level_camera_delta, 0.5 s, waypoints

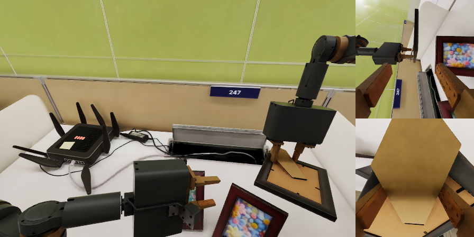R 284 354 316, -12 95 -27, 99 12 -1, 49. L 61 309 191, 95 18 25, -11 95 -30, 46. Base. Camera 597, -1 57 82, 100 1 0

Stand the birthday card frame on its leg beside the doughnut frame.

R432492485497477507488 L526503495500501500499 B500500501
